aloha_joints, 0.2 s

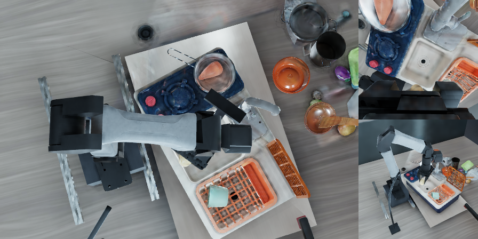R joints -19 81 53 -64 -4 -55, 170 -84 159, -1 7 -100, 59 -80 -6, 30. Camera 126 -181 1525, 4 13 -99, 95 -30 0
[-0.329, 1.407, 0.916, -1.113, -0.067, -0.966, 0.41]

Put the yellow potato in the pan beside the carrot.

[-0.220, 1.344, 1.070, -1.244, -0.008, -0.780, 0.36]
